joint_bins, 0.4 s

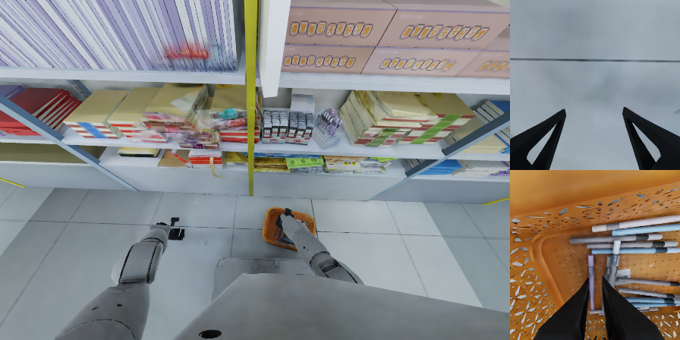R joints -7 -3 22 40 -54 -31 -29, 394 -140 41, 6 0 -100, -38 -93 -2, 19. L joints 17 25 -4 -6 -4 22 27, 308 576 49, 0 0 -100, 0 -100 0, 89. Torso joints -611. Base. Camera 159 61 1153, 53 0 -85, 2 -100 1

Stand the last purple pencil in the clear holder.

121 130 131 110 130 135 137 57 128 128 128 128 128 128 128 252 128 128 128 128
